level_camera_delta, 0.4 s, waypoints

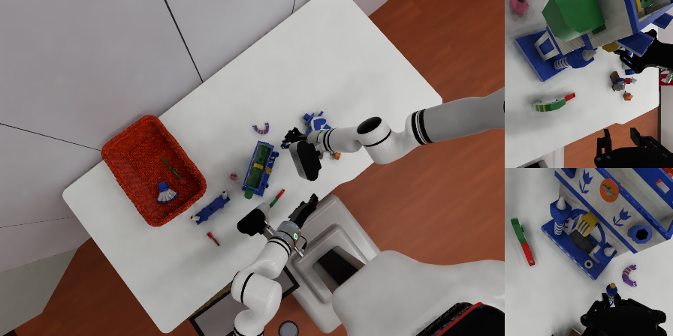R 108 772 150, -41 90 14, -41 -33 85, 12. L 160 725 -31, 49 73 48, 55 -68 49, 39. Camera 825, 0 100 9, 100 0 0

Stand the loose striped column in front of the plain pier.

R501504474482530500489 L500500500500500500501
